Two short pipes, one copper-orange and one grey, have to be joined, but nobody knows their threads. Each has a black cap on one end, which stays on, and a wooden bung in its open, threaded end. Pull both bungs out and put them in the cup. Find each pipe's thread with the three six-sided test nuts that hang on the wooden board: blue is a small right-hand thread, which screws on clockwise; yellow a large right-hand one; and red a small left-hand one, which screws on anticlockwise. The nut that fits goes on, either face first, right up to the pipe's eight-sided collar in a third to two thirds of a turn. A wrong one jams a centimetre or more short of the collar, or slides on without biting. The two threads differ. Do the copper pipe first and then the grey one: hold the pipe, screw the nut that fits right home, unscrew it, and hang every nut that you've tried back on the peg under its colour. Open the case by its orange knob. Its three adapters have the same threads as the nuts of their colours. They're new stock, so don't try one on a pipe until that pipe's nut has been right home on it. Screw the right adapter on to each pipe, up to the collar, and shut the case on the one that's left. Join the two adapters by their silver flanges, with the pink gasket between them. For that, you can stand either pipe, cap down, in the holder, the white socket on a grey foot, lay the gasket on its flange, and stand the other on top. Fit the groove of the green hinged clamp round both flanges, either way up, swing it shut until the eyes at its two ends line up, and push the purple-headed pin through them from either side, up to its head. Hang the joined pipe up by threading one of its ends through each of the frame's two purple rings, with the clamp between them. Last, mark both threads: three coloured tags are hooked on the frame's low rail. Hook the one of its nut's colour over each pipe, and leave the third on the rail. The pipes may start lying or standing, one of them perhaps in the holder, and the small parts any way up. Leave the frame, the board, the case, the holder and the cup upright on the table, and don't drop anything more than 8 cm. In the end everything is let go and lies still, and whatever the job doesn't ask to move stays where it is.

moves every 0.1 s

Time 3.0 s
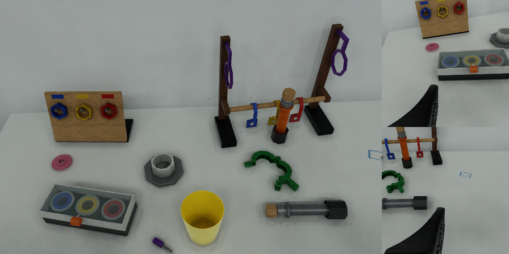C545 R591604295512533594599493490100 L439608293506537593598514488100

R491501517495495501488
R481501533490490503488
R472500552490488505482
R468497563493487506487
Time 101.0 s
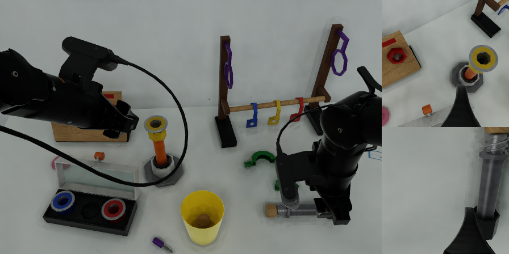C545 R555632330508599511500489599046 L469592348534576556585500448050

R503530505
R504527505
R505520505
R505515504
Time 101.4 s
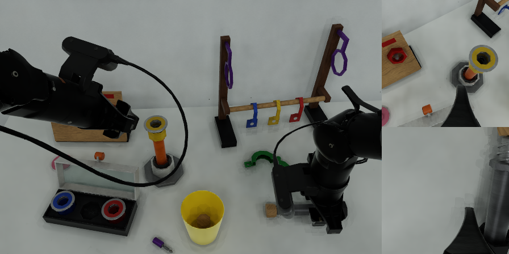C545 R555639331508599511501489599046 L469592348534576556585500448050

R505509503502501499491
R504505502501501499491
R504503502501501499495
R504503502
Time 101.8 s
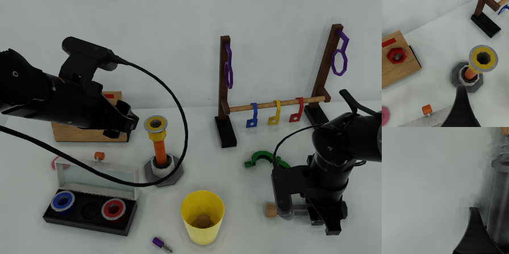C545 R556641331508599511501489599038 L469592348534576556585500448050

R503502502
R503501502
R503501502501501500493
R502501501501501500493
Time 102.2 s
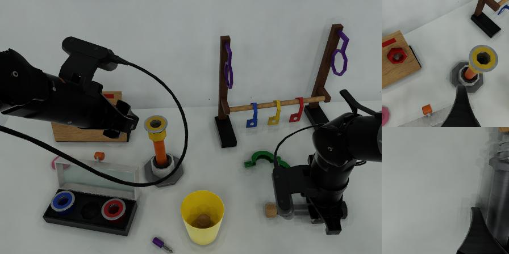C545 R556641331508599511501488599034 L469592348534576556585500448050

hold
hold
hold
hold
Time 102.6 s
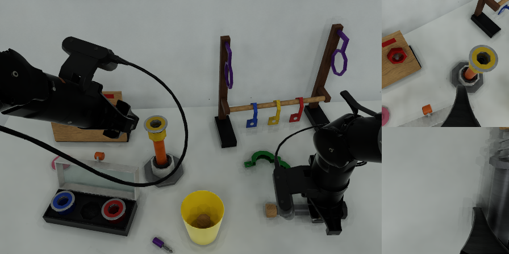C545 R556641331509599512502488599031 L469592348534576556585500448050

R500500500500499500468
R500500500500500500469
R500500499500500500479
R500500499500500500479
R500500500500500500479
hold
R499489499 L518496494498501497500
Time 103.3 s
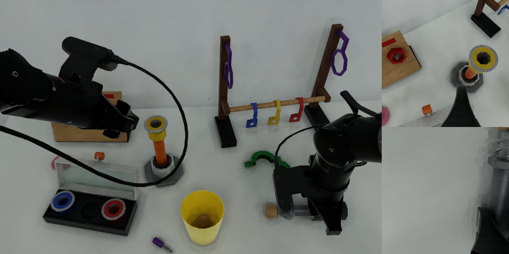C545 R556641331509599512502488599022 L469592348534576556586500448050

R499478499501499500490 L536493489496502493500
R490468506513500507490 L555489482493503489500
R482461515526501515490 L567485479492503487500
R475462522535502522490 L570484478492503486500
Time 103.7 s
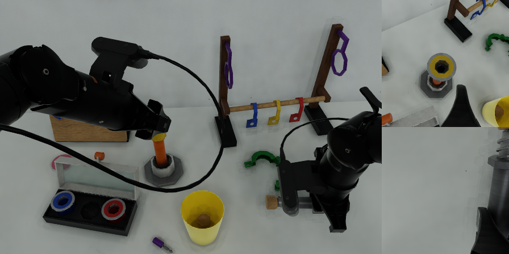C545 R555634333501597526505474596022 L486589343544575549583487446050

R471465527539502526490 L569484478492502486500
R470463529540501529490 L561485479493502487500
R469459529540500531490 L556485481493501488500
R470454528538499533490 L547487484494501490500
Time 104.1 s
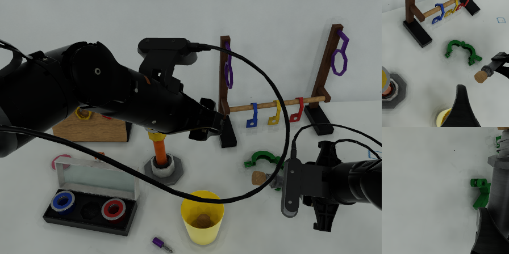C545 R546627339476575561519442579022 L506586337554573542580472447050

R470450526536498535490 L540487486495501492500
R473449521532495533490 L531490489496501494500
R476450518529495531490 L525491491497500495500
R482459514523495527490 L515493495499500497500
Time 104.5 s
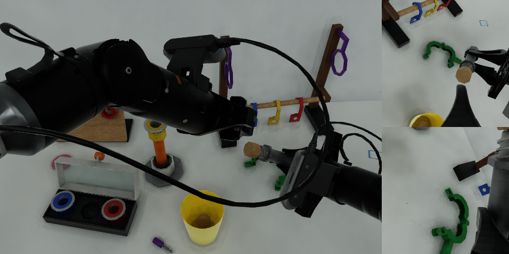C545 R539615345455544578537430561022 L515584334558572539578465448050

R486465511519495524490 L509494497
R491471509515496519490 L505495499
R493476507512497515490 L504495500
R496482505508498510490 L503495500
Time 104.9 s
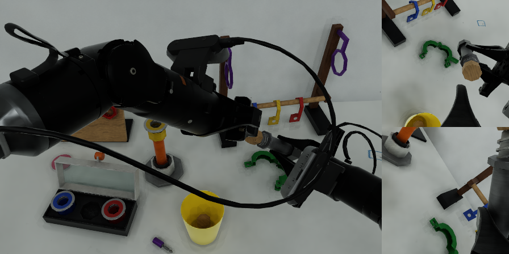C545 R536608348444520581550430551022 L516583333559571538578463449050

R497486504505499506490 L503495500
R499489503504500504490 L502496500
R499491503503500503490 L501498500
R499491503503500503490
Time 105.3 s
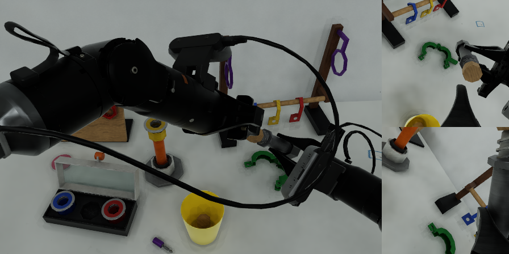C545 R535607348444517581551430551022 L517583333559571538577464448050

R499491503503500502490
R500492503503500502490
R500494503
R500495503
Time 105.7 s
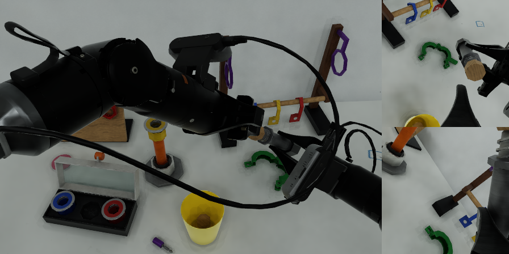C545 R536606348443515581552430549022 L517583333559571538577464448050

R499497502
R499498502
hold
hold
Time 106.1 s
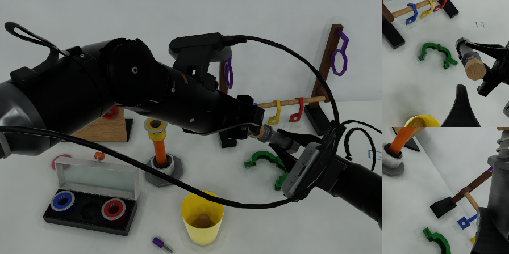C545 R535605349443514581552430549022 L517583333559571539577464448050

hold
hold
L507507505504506502500
L513515511509512505500
L518521515513516508500
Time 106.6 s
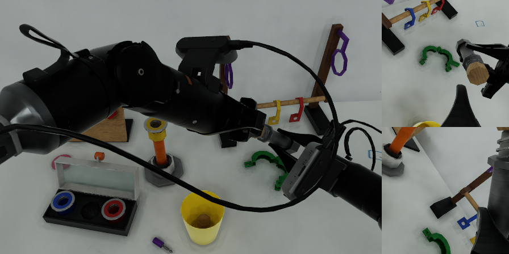C545 R535605349443514581552430549022 L519585335560571538574469441050

L520523516514517508500
L517518513511514506500
L514513509509511504500
L509506505505507502490
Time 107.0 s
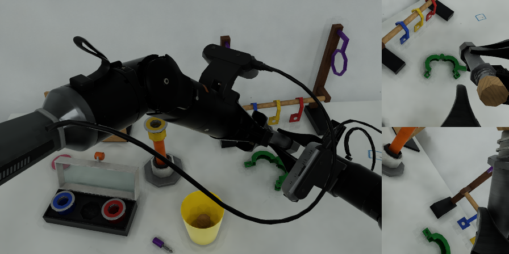C545 R535605349443514581552430549022 L523592339560571537566482427048

L506502503502504501490
L503500501500501500495
hold
hold
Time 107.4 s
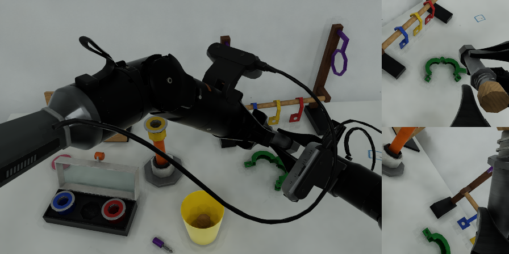C545 R535605349443514581552430549022 L524592340561570538565484425041

L501501499
L501501499499501500492
L501501499499501500492
hold
hold
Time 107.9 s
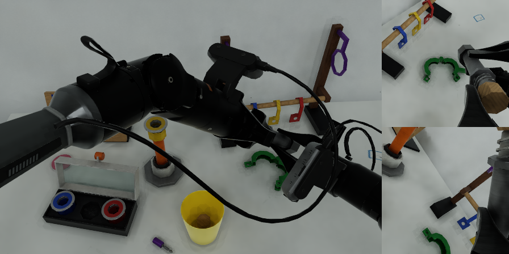C545 R535605349443514581552430549022 L524592339561570537564483425034

hold
hold
L500500501500500500466
L500500501500500500466
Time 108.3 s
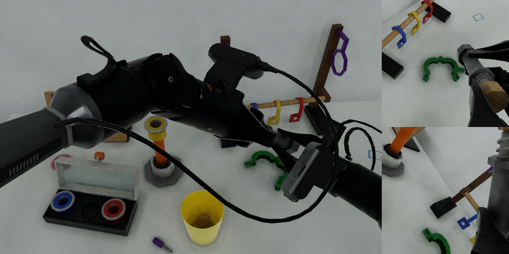C545 R535605349443514581552430549022 L524592339561570536564483425024

L499500501500499500476
L499500501500499500476
L499501501500499500476
hold
L496493498502498500490
L492485496504497500490
L488479493506496500490
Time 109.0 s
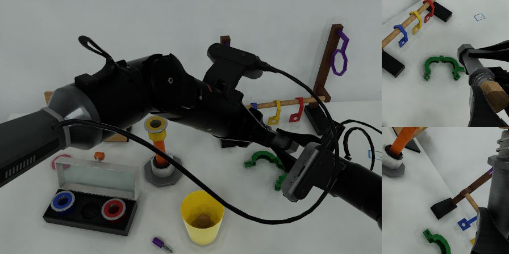C545 R535605348443514581552430549022 L524592339560571537565483426024

L486475492507496500490
R504503501 L483473490508496499490
R506504501498502499490 L482472488509496499490
R506504501 L487479492507497498490
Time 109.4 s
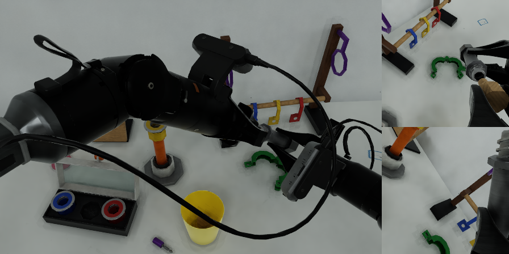C545 R535605349443514581552430549022 L519584336558568545568489428024

R502502499 L493490495504498499490
L498496497
R498499498 L499498498
R498499499 L499497498
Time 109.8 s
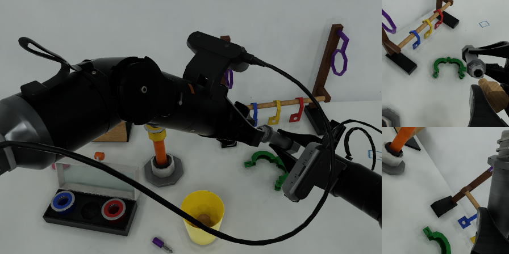C545 R536606349443515581552430549022 L518583335558567546569490428024

R498499499 L499496498
R499498499 L500496499
R499499499 L500498499
hold
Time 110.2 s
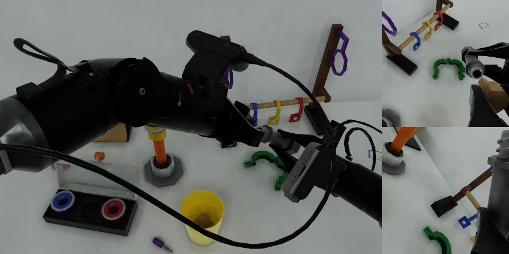C545 R536606349443515581552430549022 L518583335558566547569491428024

R499498500
hold
hold
L492516494495500506490
L484532488491500512490
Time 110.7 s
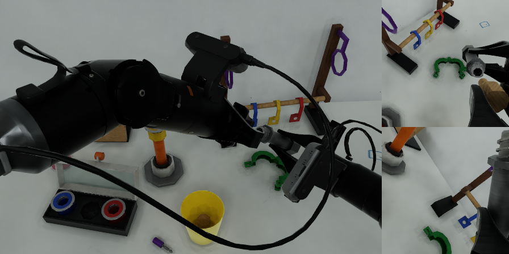C545 R536606349443515581552430549022 L517584334556568546570491429024

L475550481485499518490
L470560476482499523490
L470560476481498523490
L472558478482498522490
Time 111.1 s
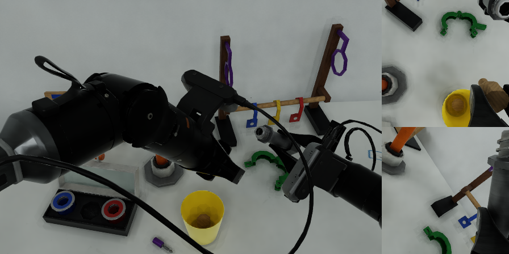C545 R536606349443515581552430549022 L509597328542583536572495430024

L476550482485498519490
L479544484487498517490
L484534487490498514490
L487527489491499512490
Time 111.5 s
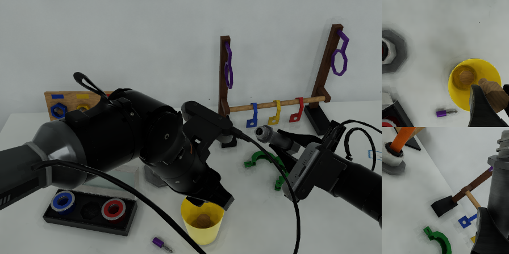C545 R536606349443515581552430549022 L502611323524594525574499433024

L491518493494499508490
L494512495495500505490
L496508497497500503490
L497508497497500503490
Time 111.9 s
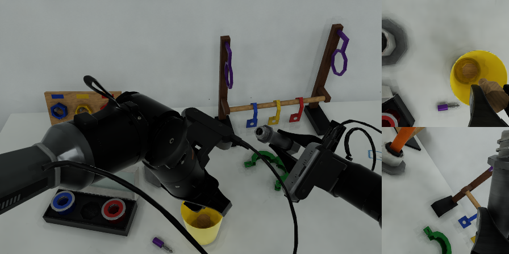C545 R536606349443515581552430549022 L501613322521595523574500433024

L497508497497500503490
L497507497497500502490
L498506498
L499503499
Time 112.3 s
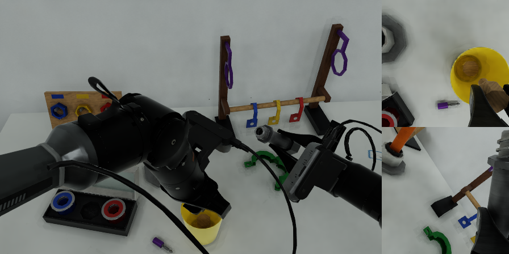C545 R536606349443515581552430549022 L500614321519596521574500433024

L499502500
hold
hold
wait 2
L502504502496500504490
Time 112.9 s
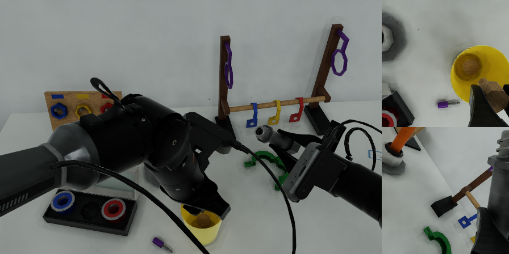C545 R536606349443515581552430549022 L500615321518596520574500433024

L505509503492500507490
L505514504490500509490
L504516504490500510490
L503517503492500508490
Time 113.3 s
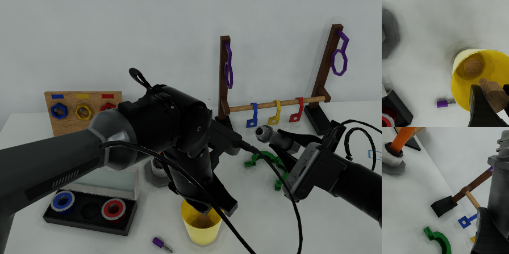C545 R536606349443515581552430549022 L501620322509599508574499433024

L502517501494500506490
L501517501495500505490
L502517501496500505490
L502514501497500504490
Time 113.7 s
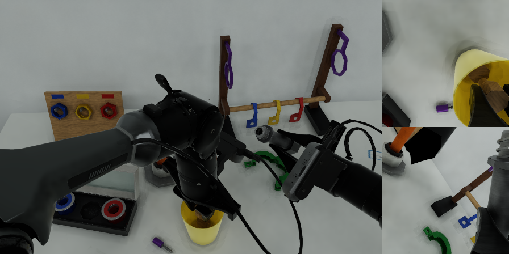C545 R536606349443515581552430549022 L502627323503600502574499433024

L501511501497500503490
L501505501
hold
L501498501501500501514
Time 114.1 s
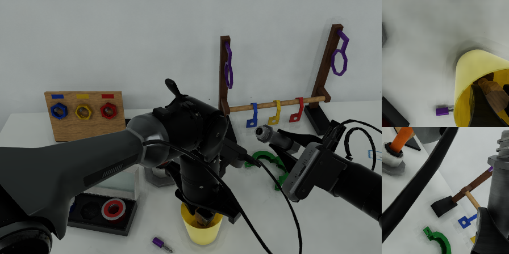C545 R536605349443515581552430549022 L502629322501600499574499433024

L501498501501500500509
L501498501501499500506
hold
hold
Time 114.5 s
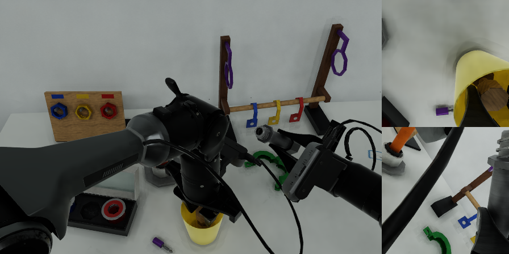C545 R536605349443515581552430549022 L502629323501600500575499433032

hold
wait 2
L500492500502500498500
L499484500504500496500
L499477500506500495495
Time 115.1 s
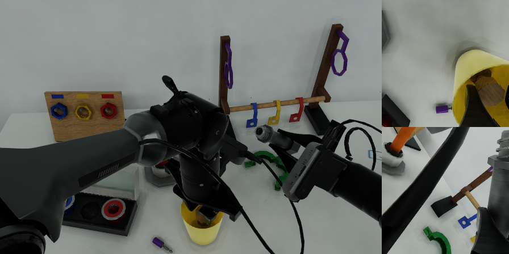C545 R536605349443515581552430549022 L502626323503600502575499433031

L498474499507500494495
L497473500508500493500
L496473501508500493500
L477481518514495493505
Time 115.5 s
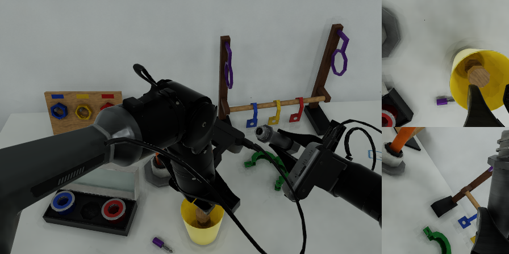C545 R536605349443515581552430549022 L501617322509599510575500434029

L458490535519489494505
L443497548523485494508
L438499553524484494506
L438499553525484493508
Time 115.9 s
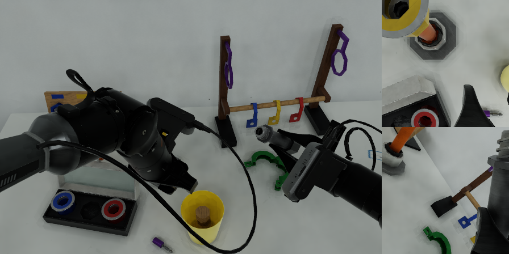C545 R536605349443515581552430549022 L484617336511593534584509447039

L439499553525484493506
L438499551525485492508
L438498549525486492506
L436496547525486492506
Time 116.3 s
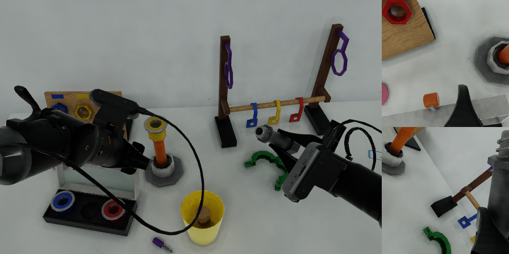C545 R536605349443515581552430549022 L463618352509580559593514466048

L435495546526487491500
L435498542525488490500
L435500538525489489500
L440500532523490489500
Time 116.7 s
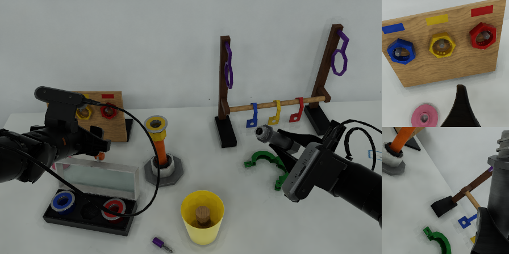C545 R536605349443515581552430549022 L441617366506560580598512483050

L444499527522492490500
L452498519519494491500
L458498514517495492500
L467498509514497493500
